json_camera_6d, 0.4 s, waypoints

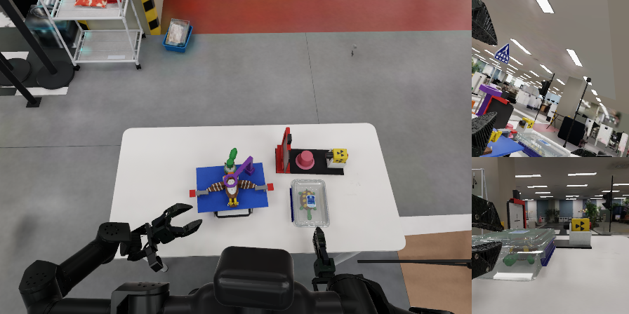R 309 280 1207, -4 -81 59, 0 59 81, 15. L -123 186 1084, 89 -45 4, 30 66 69, 85. Camera 1280, 1 -45 -89
{"right": {"position": [0.309, 0.280, 1.207], "rotation": [0.999, -0.029, 0.023, -0.002, 0.587, 0.810], "gripper": 0.015}, "left": {"position": [-0.123, 0.186, 1.084], "rotation": [0.342, 0.602, -0.721, 0.301, 0.657, 0.691], "gripper": 0.085}}

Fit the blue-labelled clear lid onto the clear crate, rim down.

{"right": {"position": [0.307, 0.274, 1.192], "rotation": [0.999, -0.029, 0.039, -0.004, 0.753, 0.658], "gripper": 0.000}, "left": {"position": [-0.123, 0.186, 1.084], "rotation": [0.341, 0.602, -0.722, 0.302, 0.657, 0.691], "gripper": 0.084}}
